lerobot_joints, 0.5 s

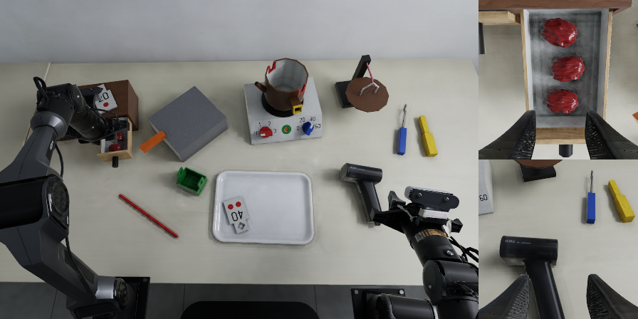R joints 3 39 -18 -1 23 2, 225 -325 177, 78 -7 -62, -10 -100 -1, 45. L joints 10 108 -80 -1 60 5, 382 389 116, 13 3 -99, 16 -99 -1, 40. Camera 0 -1 855, 41 5 -91, 5 -100 -3
{"right_j1.pos": 3.3, "right_j2.pos": 39.2, "right_j3.pos": -18.1, "right_j4.pos": -1.3, "right_j5.pos": 22.5, "right_j6.pos": 2.0, "right_grip.pos": 46, "left_j1.pos": 10.2, "left_j2.pos": 108.4, "left_j3.pos": -79.8, "left_j4.pos": -1.0, "left_j5.pos": 59.6, "left_j6.pos": 4.8, "left_grip.pos": 41}

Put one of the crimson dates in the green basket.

{"right_j1.pos": 3.3, "right_j2.pos": 39.2, "right_j3.pos": -18.1, "right_j4.pos": -1.3, "right_j5.pos": 22.5, "right_j6.pos": 2.0, "right_grip.pos": 47, "left_j1.pos": 9.7, "left_j2.pos": 111.4, "left_j3.pos": -75.6, "left_j4.pos": -1.0, "left_j5.pos": 52.4, "left_j6.pos": 8.5, "left_grip.pos": 41}
